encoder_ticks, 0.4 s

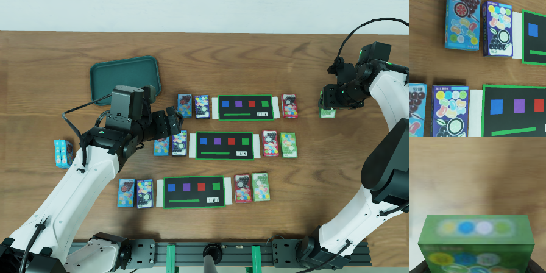R joints -16 119 91 -50 -6 -17, 431 -361 76, 24 3 -97, 2 -100 -3, 46. L joints -14 80 50 -25 16 -26, 337 131 147, 51 -37 -78, 3 -89 45, 89. Camera 65 32 799, 33 -1 -94, 0 -100 1
1866,3397,3080,1484,1984,1855,46,1892,2953,2618,1767,2227,1752,89

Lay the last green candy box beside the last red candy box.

1944,3610,3392,1229,2052,1930,44,1892,2953,2618,1767,2227,1752,90
